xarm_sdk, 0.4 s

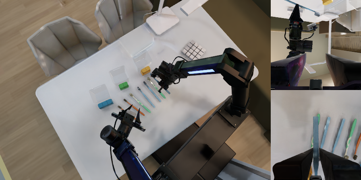R 337 -108 110, 3 19 -98, -15 97 18, 11. L 337 127 288, 36 -88 -31, 92 38 -2, 36. Camera 285 172 1032, 16 -14 -98, -67 -74 0
right.set_servo_cartesian([336.9, -107.7, 109.9, 169.4, 3.3, -171.8])
right.set_gripper_position(112)
left.set_servo_cartesian([336.7, 126.8, 288.3, -177.1, 71.8, 115.1])
left.set_gripper_position(365)

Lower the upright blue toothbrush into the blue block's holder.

right.set_servo_cartesian([351.3, -55.4, 146.1, 162.7, 18.1, -162.4])
right.set_gripper_position(0)
left.set_servo_cartesian([342.7, 121.4, 288.9, -176.0, 72.5, 115.5])
left.set_gripper_position(361)
